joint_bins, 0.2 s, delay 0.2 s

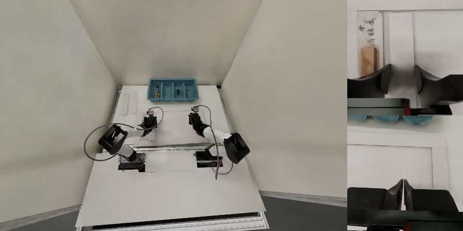R joints 32 70 26 11 26 15, 309 -186 101, 87 4 -49, 5 -100 1, 3. L joints -36 85 28 11 -28 -26, 299 169 35, 77 1 -63, 2 -100 1, 53. Camera -181 -1 968, 51 -3 -86, -3 -100 1

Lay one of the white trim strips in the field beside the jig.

128 128 128 128 128 128 9 129 130 130 128 129 129 36
